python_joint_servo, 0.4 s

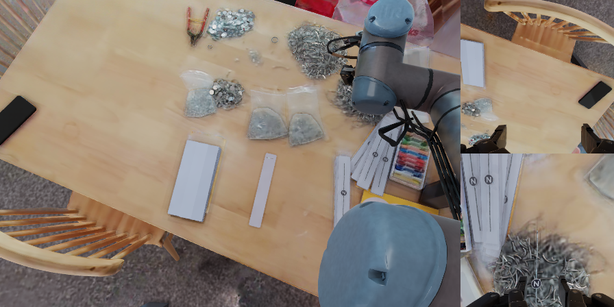R joints 78 -56 87 -129 -102 10, 707 -378 64, 8 -23 -97, 38 91 -18, 40. L joints 72 -126 111 -102 -82 -16, 372 361 416, 47 -2 -88, -1 100 -2, 87. Camera 276 -65 814, 30 5 -95, 5 -100 -3
right.servo_j([1.356, -0.970, 1.520, -2.246, -1.777, 0.169])
right.gripper.move(0.040)
left.servo_j([1.256, -2.206, 1.945, -1.776, -1.439, -0.283])
left.gripper.move(0.087)

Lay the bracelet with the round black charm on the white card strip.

right.servo_j([1.347, -0.954, 1.502, -2.245, -1.788, 0.168])
right.gripper.move(0.041)
